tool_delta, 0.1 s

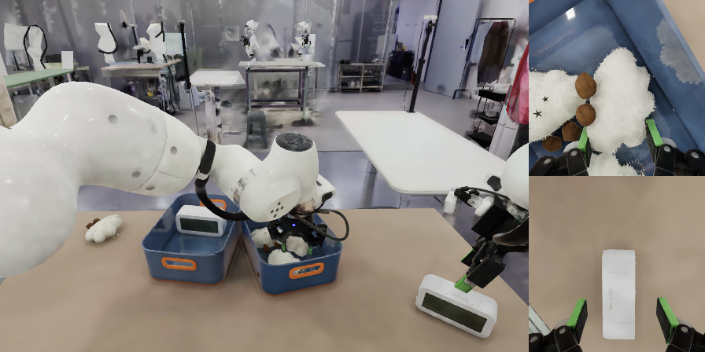R 388 442 484, -28 94 20, 59 0 81, 75. L 83 514 666, 8 94 33, 97 0 -24, 56. Camera 554, 0 42 91, 100 0 0

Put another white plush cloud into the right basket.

R500500500500500500499 L500499500500500500466
